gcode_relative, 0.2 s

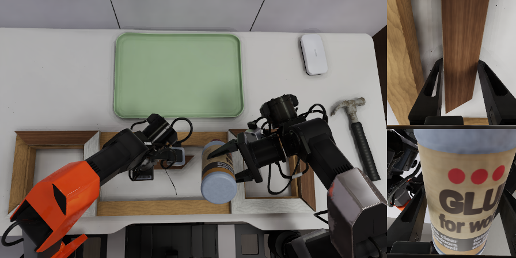R 206 -96 182, -28 88 -39, -74 -46 -50, 69. L 240 77 22, 0 -5 -100, -100 -2 0, 37. Camera 146 1 873, 21 -6 -98, -2 -100 6

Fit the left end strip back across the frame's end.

T1 G91 G1 X0.1 Y1.4 Z-1.6 A-0.8 B-1.9 C1.4 S47.2
T2 G91 G1 X-0.4 Y0.4 Z12.9 A0.1 B0.0 C0.0 S14.4
